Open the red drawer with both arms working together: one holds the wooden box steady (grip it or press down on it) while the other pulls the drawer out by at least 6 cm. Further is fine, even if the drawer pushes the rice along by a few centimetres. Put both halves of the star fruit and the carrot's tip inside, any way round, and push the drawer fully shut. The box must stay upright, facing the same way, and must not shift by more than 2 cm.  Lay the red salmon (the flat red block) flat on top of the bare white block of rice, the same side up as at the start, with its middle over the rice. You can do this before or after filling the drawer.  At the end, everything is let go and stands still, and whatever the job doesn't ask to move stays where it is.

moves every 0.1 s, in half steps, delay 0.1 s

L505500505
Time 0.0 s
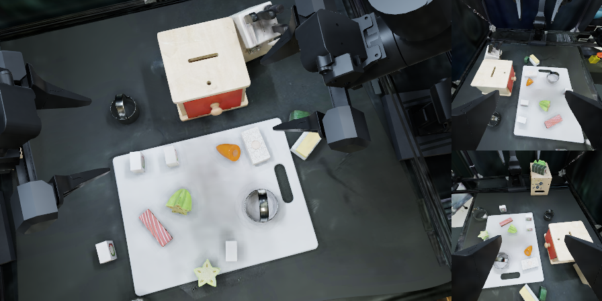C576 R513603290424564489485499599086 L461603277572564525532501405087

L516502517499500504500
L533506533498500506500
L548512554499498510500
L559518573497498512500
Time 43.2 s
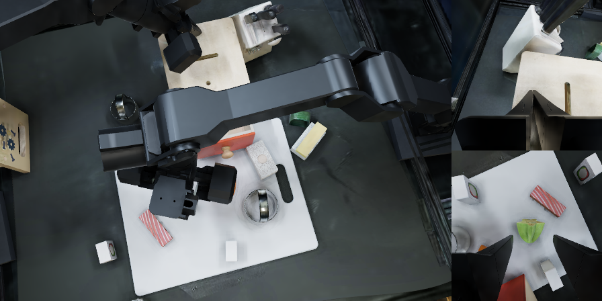C576 R478660267488594468402495520054 L487649342557580518535496406000

L502518494
L502516494
L502518492
L502516494
L502516492
L502518494
L502516494
L502516494
L502518492
L502518492
L500516494
R501510498500500500510 L502516494
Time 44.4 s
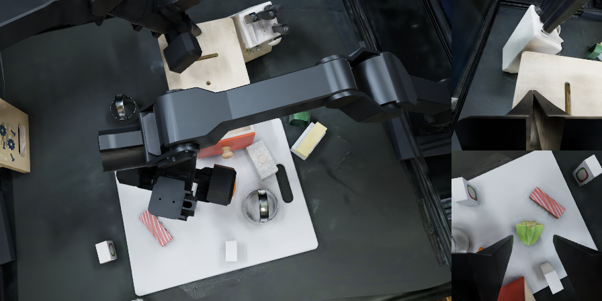C576 R478660266488594468402495520054 L487649342557580518535496406000

R499516496500500500510 L502518494
R500522494501500498505 L502516494
R498518493 L502514494
R500516494 L502516494
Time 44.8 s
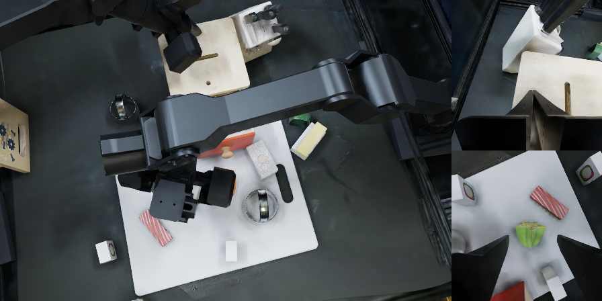C576 R478663266489594468402495519064 L487649342557580518535496406000

R500516494 L502516494
R500514494 L502514494
R499514496 L502518492
R499512498 L502516492
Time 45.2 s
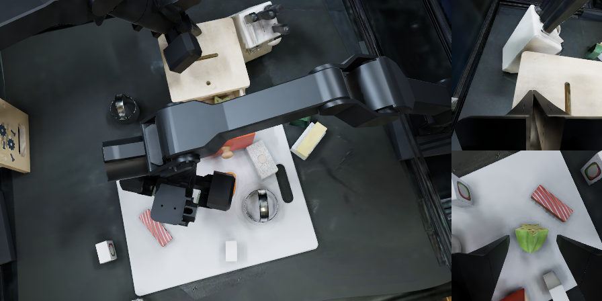C576 R478666264489594468402495519064 L487649342557580518535496406000

R499512496 L502516492
R498510499 L502516494
R501510498 L502516492
R499508496 L500516494
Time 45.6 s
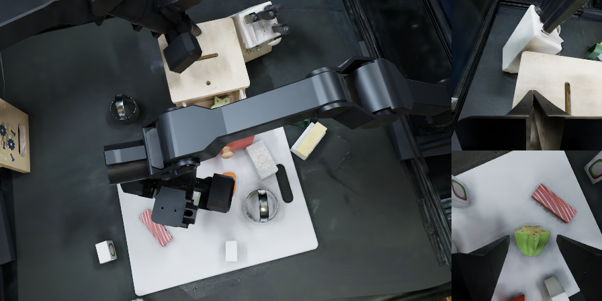C576 R478668264489594468402495519064 L487649342557580518535496406000

R499510496 L502516494
R499508498 L502518492
R501508498 L502518494
R501510498 L502518494
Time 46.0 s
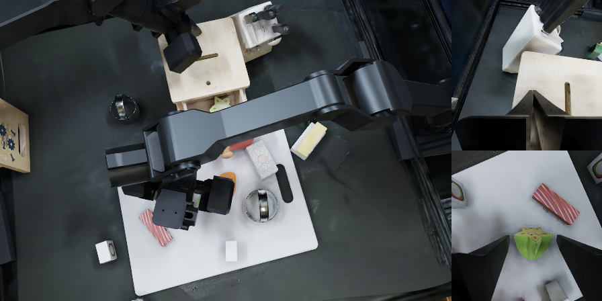C576 R478670263489594468402495519064 L487649342557580518535496406000

R499510498 L502516492
R499508498 L502516494
R501506496 L502516494
R501504498 L502518494
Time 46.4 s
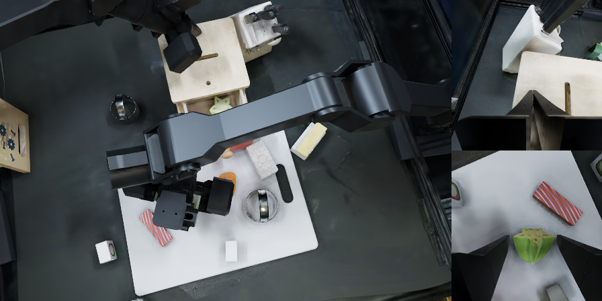C576 R477672263489594468402495519064 L487649342557580518535496406000

L502516494
L502516492
L502516494
L502516494
L502516494
L500516494
L502516494
L501516496
R499500502499500502495 L502518494
R500500500498500499495 L502516494
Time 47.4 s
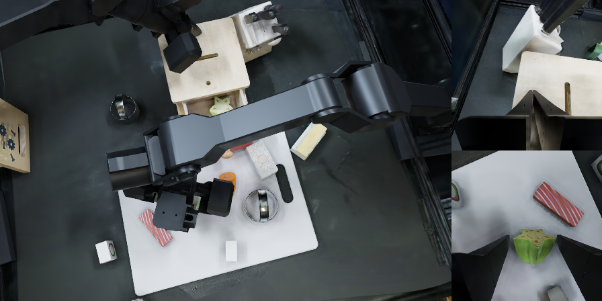C576 R477672263489594468402495520062 L487649342557580518535496407000

R502500501498500499492 L502516492
R500498500500500500492 L502516494
R501500498500500500495 L502518492
R501500498500500500492 L502518492
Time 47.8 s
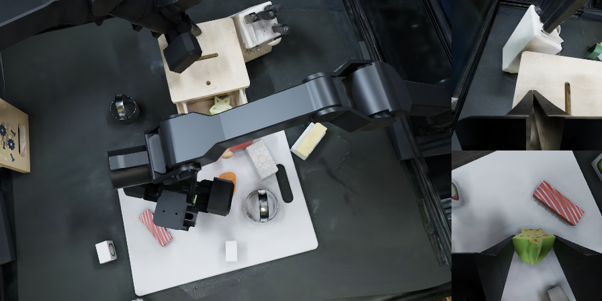C576 R477672263489594468402495520048 L487649342557580518535496407000

R501500498500500500492 L502516492
R501500498500500500492 L500516494
R500500500500500500492 L502516494
R500500500500500500495 L502516494
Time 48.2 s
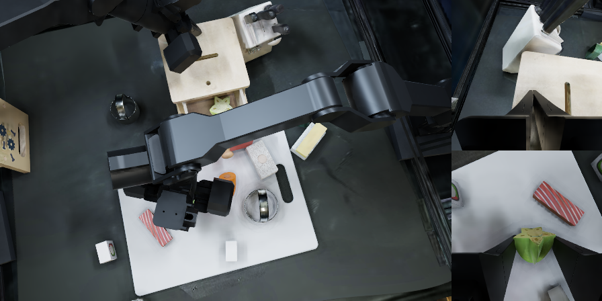C576 R478672263489594468402495520043 L487649342557580518535496406000

R502500501500500500492 L502516494
R500498500500500500495 L502516494
R500502500500500500495 L502516494
R507462514507488504506 L502514494
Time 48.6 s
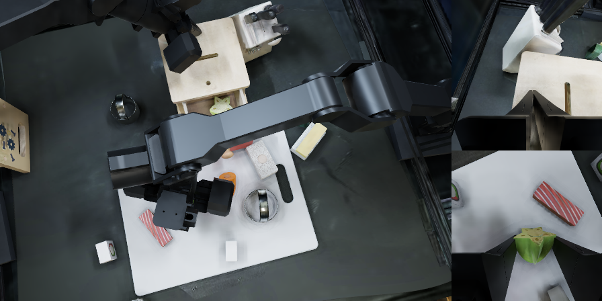C576 R477672263488594468402495520042 L487649342557580518535496407000

R513426530515478506500 L502516494
R519404538518472511500 L502514494
R522406543519472515500 L502516494
R526420550519472513500 L502514494
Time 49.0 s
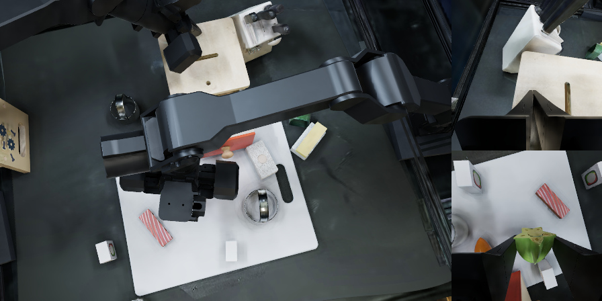C576 R480658268488596474401489505042 L487649342557580518535496407000

R534424559520472509500 L502516494
R524456535512484503500 L501514496
R507486512504494501500 L502514494
L502514494
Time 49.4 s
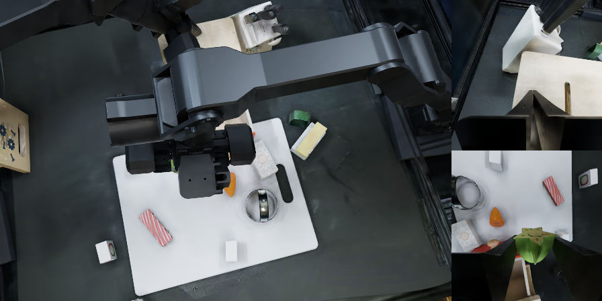C576 R484646277486597482402484489042 L487649342557580518535496407000

L502518492
L500516494
L502514492
L502518494
L504514493
L502516492
L502516492
L502516494
L502516494
L502516494
L502516494
L502516492
L502516494
L502518494
L502516492
L502518492
L502516494
L502518492
L501514496
L500516494
L502516494
L502518494
R505500514502498501500 L502518492
R519498546506492500500 L501514496
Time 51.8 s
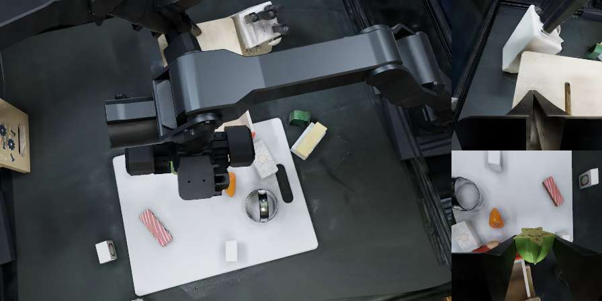C576 R484646277486597482402484488042 L487649342557580518535496407000

R534502583513486499500 L501516496
R547502603515484500500 L502516494
R552504594515484500500 L502516494
R540504560509488498500 L500516494
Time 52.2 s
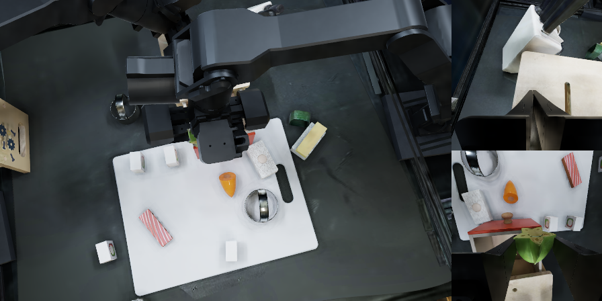C576 R491646293488598488404485478042 L487649342557580518535496407000

R518504525504494499500 L502516494
R502500507 L502518494
L502516494
L502516492
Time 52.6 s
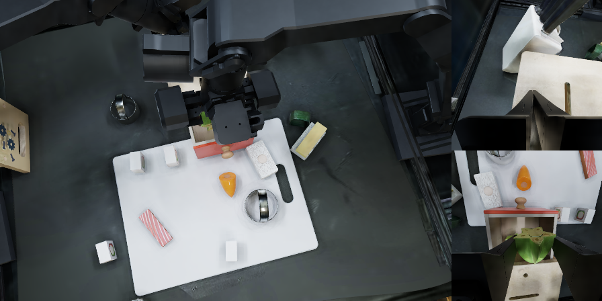C576 R495646299488599490405486474042 L487649342557580518535496406000

L502516494
L501514496
L502516492
L502516494
L502516494
L502516494
R501512498 L502518494
R500524500 L502516494
R498532499 L500516494
R498532501 L502516494
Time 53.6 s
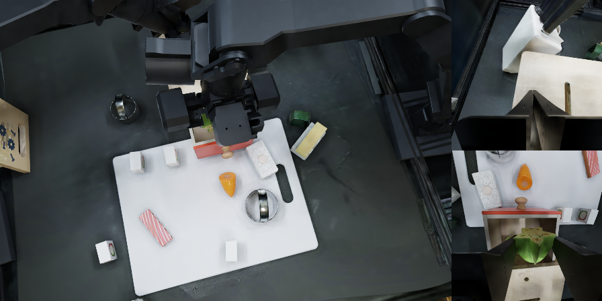C576 R495649299488599490405485474042 L487649342557580518535496407000

R498530499 L500518494
R498528499 L502516494
R500526500 L502516494
R499518502 L502516494
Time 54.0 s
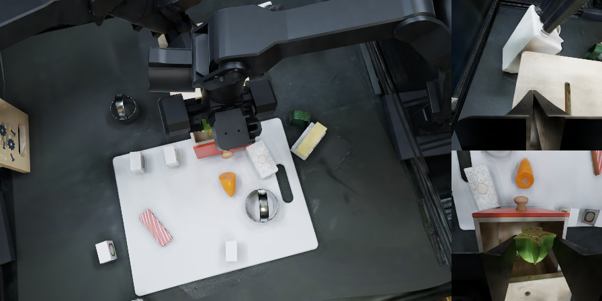C576 R494654299488599490405485474042 L487649342557580518535496406000

R498516499 L500516494
R499518498 L502516494
R499520498 L502516494
R500518500 L500516494
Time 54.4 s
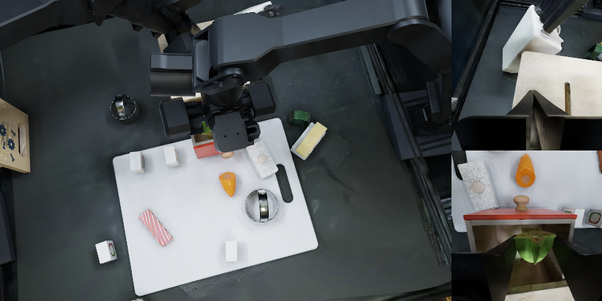C576 R494657299488599490405485474042 L487649342557580518535496406000

R500518500 L502516494
R500514500 L502516494
R500514500 L502514494
R498512499 L502516494
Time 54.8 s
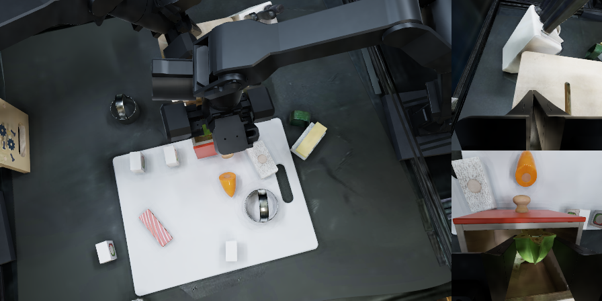C576 R494660298488599490405485474042 L487649342557580518535496406000

R500512500 L502518492
R500510500 L502516494
R500512500 L502516494
R499512502 L502516494
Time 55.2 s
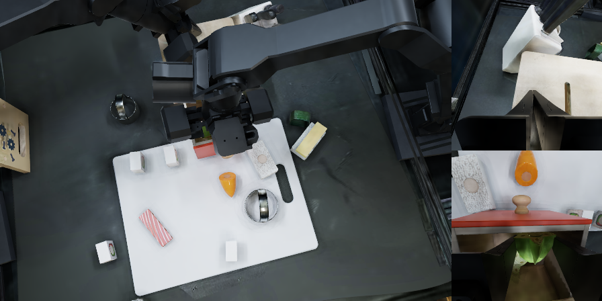C576 R494662298488599490405485474042 L487649342557580518535496406000

R500512500 L502516494
R500512500 L502518494
R501512498 L500518494
R500512500 L502516492
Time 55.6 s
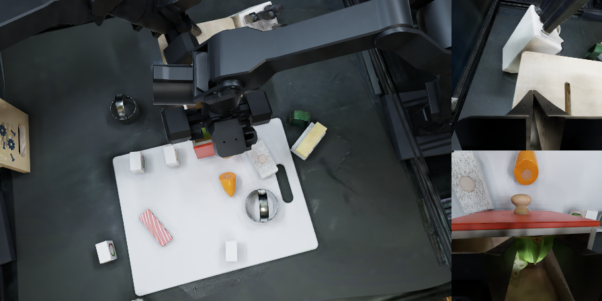C576 R494664298488599490405485474042 L487649342557580518535496406000

R500510500 L502518494
R500510500 L501514496
R502506501 L502516492
L502516494
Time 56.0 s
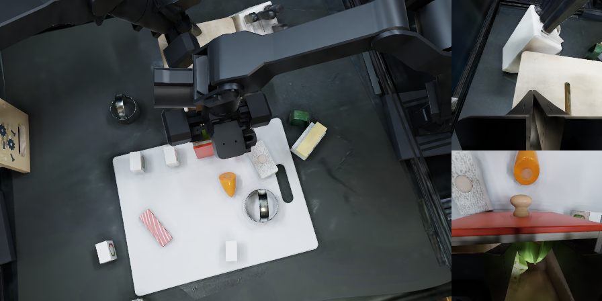C576 R494666298488599490405485474042 L487649342557580518535496407000

L502516494
L502516494
L500516494
L502516492
L502516494
L502516494
L502514494
L502516494
L502514494
L502516492
L502518494
L501516496
L504514493
R500500500500500500514 L502514494
R499500502500500500510 L502516494
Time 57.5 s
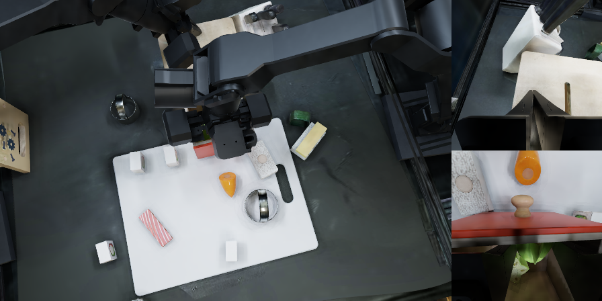C576 R494666298488599490405486474047 L487649342557580518535496407000

L502516494
L502518492
L501518496
L502514494
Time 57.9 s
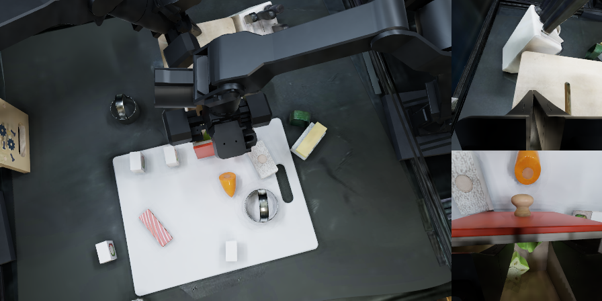C576 R494666298488599490405486474050 L487649342557580518535496407000

L502514494
R504468501503502495500 L502516494
R507434506506502491500 L502516494
R511416507509502490500 L502518492
R515418506509502490500 L502516494
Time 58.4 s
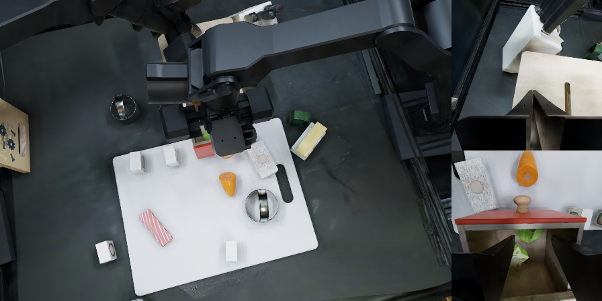C576 R494658299492599493404490474050 L487649342557580518535496407000

R517422465511502488500 L500514494
R524430424510500486500 L502516494
R516458440506500491500 L502516494
R507488481 L502516494
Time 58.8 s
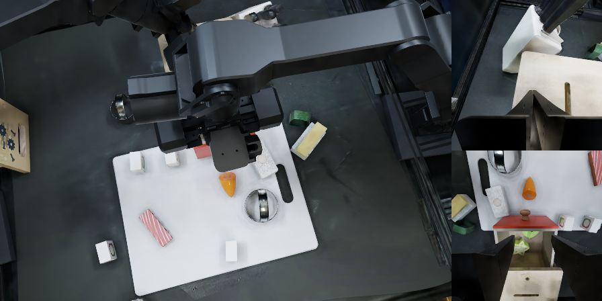C576 R497643290499600499403499474050 L487649342557580518535496407000

R499502504 L502514494
L502516494
L502516494
L502516494
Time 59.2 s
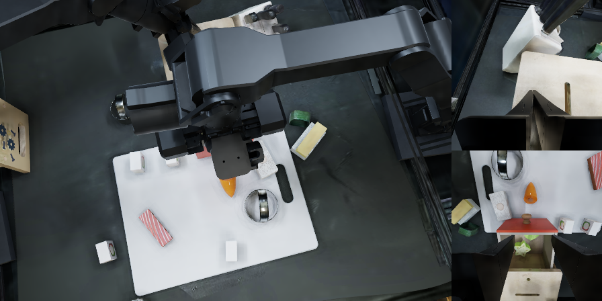C576 R498642289500600500403500475050 L487649342557580518535496407000

L502516494
L500516494
L502516494
L502518492
L502516494
R498512491 L502516494
R497544470 L502514492
R502582447 L502516494
R511602433 L502518494
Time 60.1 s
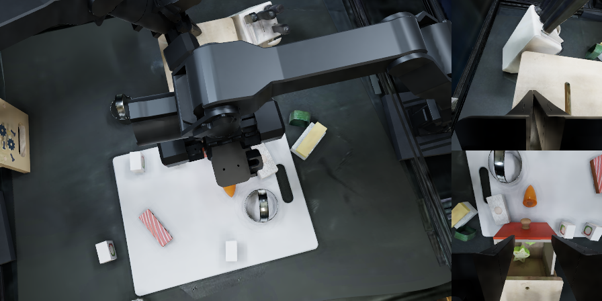C576 R498650284500600500403500474050 L487649342557580518535496407000

R518596439 L502516494
R517566459 L501514496
R506528483 L500514494
R501504498 L502516492
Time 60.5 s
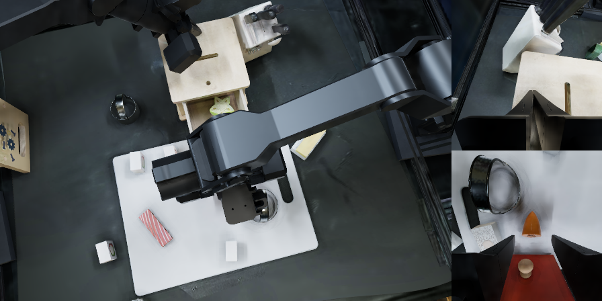C576 R501664275500600500403500475050 L487649342557580518535496407000

L502518494
L502516492
L502516494
L502516494
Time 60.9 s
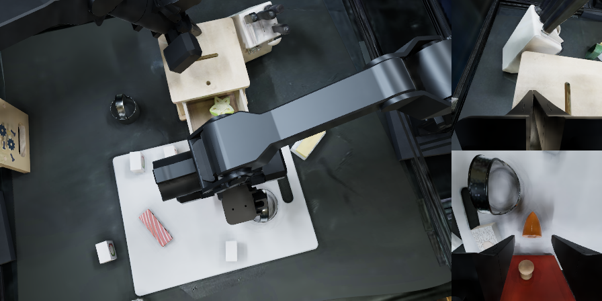C576 R501664275500600500403500475050 L487649342557580518535496407000

L502516494
L502518492
L502516494
R501508498 L502516494
R500514500 L502516494
R499518502 L502516494
R498516501498502499500 L502516492
R501514498 L502518492
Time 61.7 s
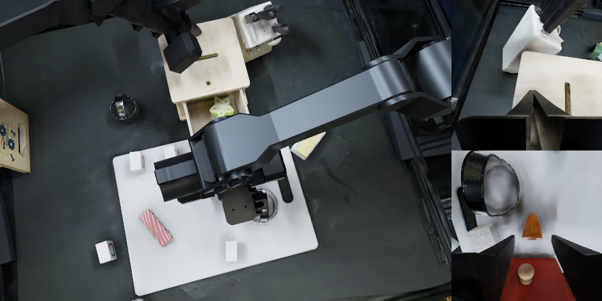C576 R501667276500600500403500475050 L487649342557580518535496407000

R499512502 L502516494
R502512501 L502516494
R500510500 L502516494
R500510500 L502516494
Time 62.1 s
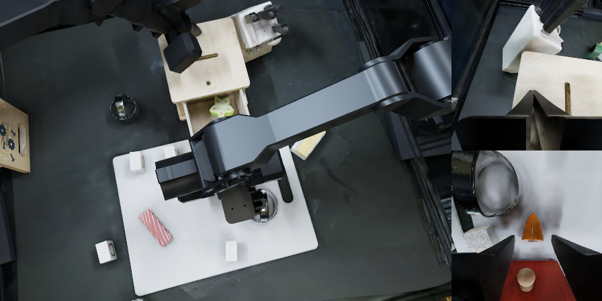C576 R501669276500600500403500475050 L487649342557580518535496407000

R500510500 L502514494
R502510501500502500500 L502516494
R500510500 L502518492
R500512500 L500518494
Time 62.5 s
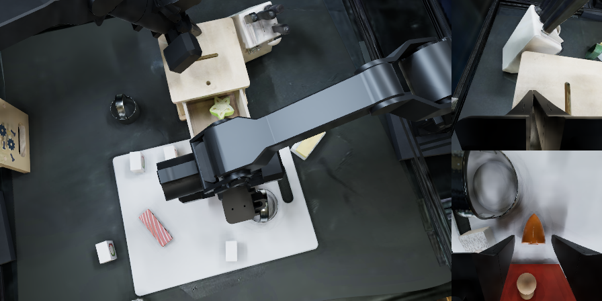C576 R501670276500600500403500476050 L487649342557580518535496407000

R498510501 L502516494
R502510501 L502518494
R502510501 L502514494
R500510500 L502516494
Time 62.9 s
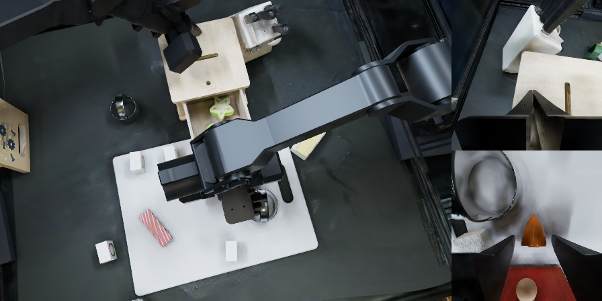C576 R501672276500600500403500476050 L487649342557580518535496407000

R500506500 L502516494
L502516494
L502516494
L500518494
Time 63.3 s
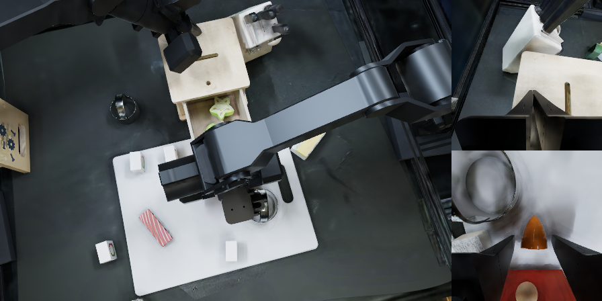C576 R501673276500600500403500476050 L487649342557580518535496407000

L502514494
L500518494
L501516496
L502516494
L502516494
R500500500500502500467 L502516492
R498500501500502500467 L502516494
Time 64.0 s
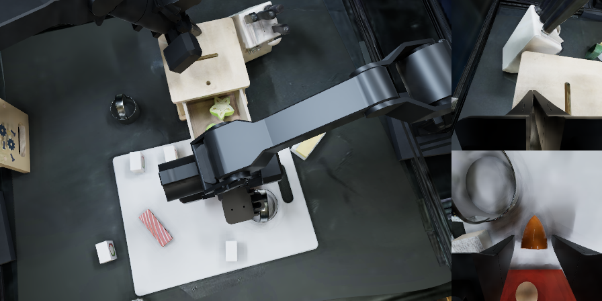C576 R501673276500600500403500476043 L487649342557580518535496407000

R502502501500500500480 L502516494
R501500498500500500492 L502516494
R500502500500500500492 L500516494
R498500499500500500492 L502516494
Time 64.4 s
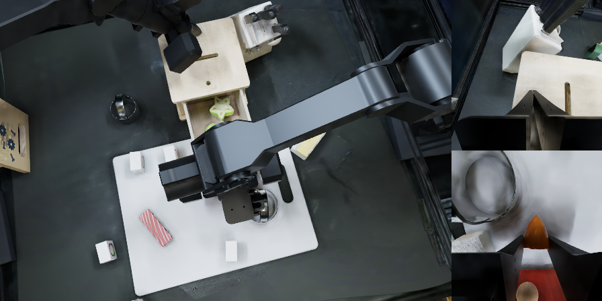C576 R501673276500600500403500477025 L487649342557580518535496407000

R501464502499498496490 L500516494
R502428501 L502516494
R503410505498498493490 L502518494
R500408506498496493490 L502516494
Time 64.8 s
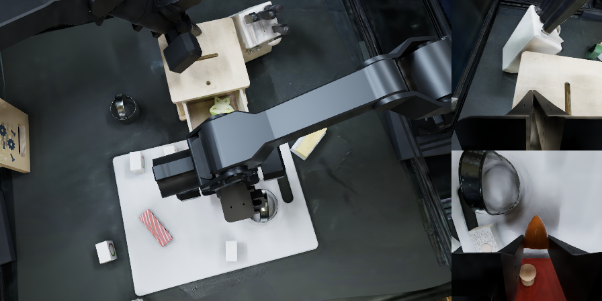C576 R501664276502600499403502477025 L487649342557580518535496407000

R499414520495496495490 L502516494
R502424532496496493490 L502516494
R500456523 L502516494
R500484506 L502516494
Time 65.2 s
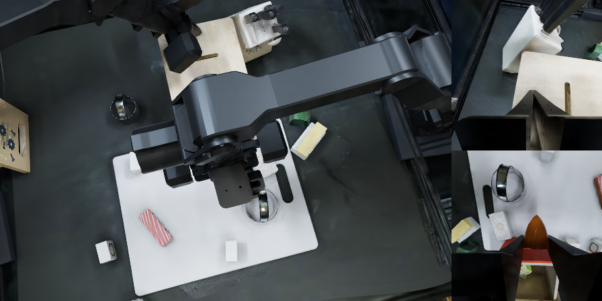C576 R501647281507600497404506474025 L487649342557580518535496407000

L502516494
L502516492
L502516492
L502514494
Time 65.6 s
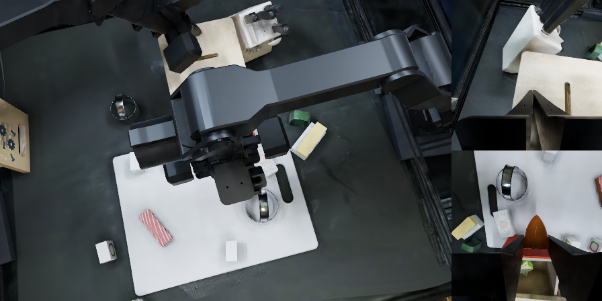C576 R501647280507600497404506474025 L487649342557580518535496407000

L502518492
L502518494
L502516494
R494500530 L502516494
R487500596 L500516494
R488502648502500501490 L502516494
R497502631 L502518492
R500502562 L502516492
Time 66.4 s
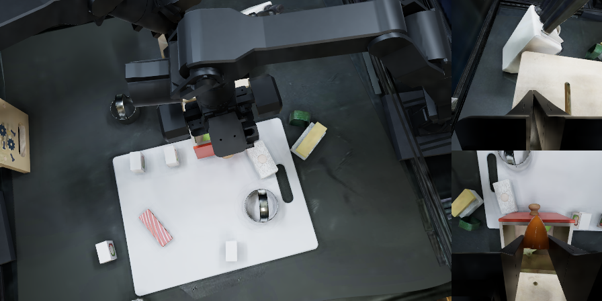C576 R499648300507600496403506474025 L487649342557580518535496406000

R501500511 L502516494
L502516494
L502516494
L502516494
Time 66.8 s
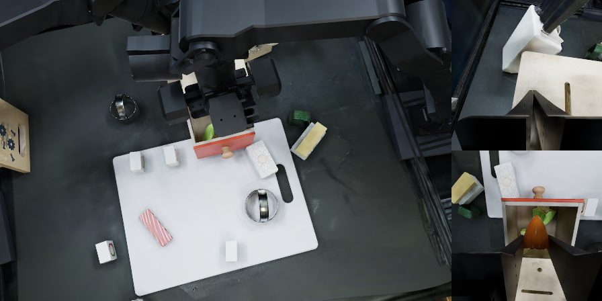C576 R499648304507600497404505474025 L487649342557580518535496407000

L502516494
L502516494
L502516492
L502516494
L502514494
L502514494
L502514494
L502514494
L502516494
L500516494
L502516492
L502518494
L501514496
L502516494
L502516494
L502516492
L500518494
R502504501 L502516494
R502510501501500498490 L502518494
R502510501 L502516492
R500508500501500496490 L500518494
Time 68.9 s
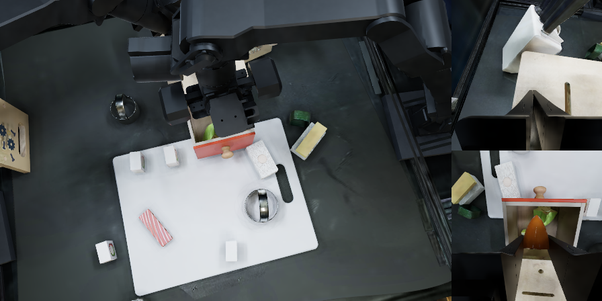C576 R499649304507600497404506474025 L487649342557580518535496407000

R502510501 L502516494
R500510500 L500518494
R500510500501500498490 L502518492
R500508500 L502518494
